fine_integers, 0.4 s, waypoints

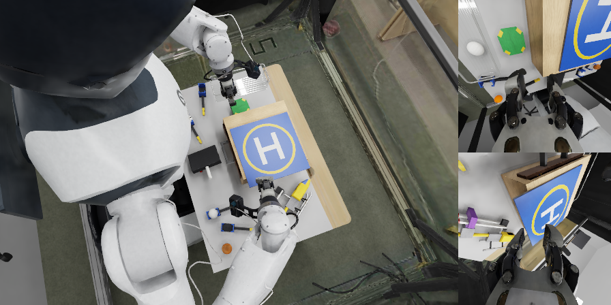R 301 -171 193, 20 63 -75, 12 75 65, 38. L 298 170 190, 9 -33 -94, -9 -94 33, 41. Camera 145 -257 1072, 8 25 -96, 95 -32 0
30085,-17100,19307,2729,28008,10322,3838,29813,17049,19009,27974,-1060,1506,4149

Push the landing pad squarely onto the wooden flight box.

34721,-16244,18674,1234,29688,8073,3876,29814,17047,18987,27976,-1068,1516,4017
